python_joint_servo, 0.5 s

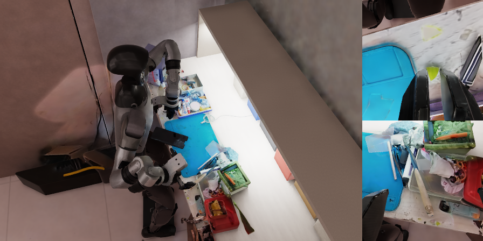R joints 14 -38 -65 -49 10 77 84, 172 -273 153, 74 32 -59, 39 -92 0, 81. L joints -91 68 -111 -43 19 -7 -61, 128 110 13, -10 2 -100, 7 100 1, 10. Camera 101 -850 1196, 5 62 -78, 100 -8 0
right.servo_j([0.238, -0.669, -1.140, -0.857, 0.174, 1.346, 1.469])
right.gripper.move(0.081)
left.servo_j([-1.583, 1.186, -1.931, -0.759, 0.332, -0.123, -1.058])
left.gripper.move(0.010)

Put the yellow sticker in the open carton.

left.servo_j([-1.781, 1.354, -1.874, -0.772, 0.121, -0.308, -1.176])
left.gripper.move(0.000)
